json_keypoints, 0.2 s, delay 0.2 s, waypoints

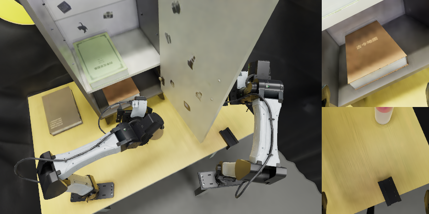R 272 -356 303, 45 0 -89, -3 -100 -2, 98. L 288 78 283, 93 21 -29, 11 -94 -33, 96. Camera -122 -19 971, 50 -3 -87, -10 -100 -2
{"right": {"points": [217.5, -356.4, 409.7, 273.3, -296.8, 303.7, 270.3, -414.9, 301.6]}, "left": {"points": [176.0, 52.9, 318.8, 294.0, 24.0, 264.0, 281.6, 132.6, 302.8]}}

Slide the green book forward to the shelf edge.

{"right": {"points": [217.5, -356.4, 409.7, 273.3, -296.7, 303.8, 270.3, -414.9, 301.6]}, "left": {"points": [196.7, 71.9, 348.9, 325.7, 60.5, 317.7, 285.5, 168.8, 327.3]}}
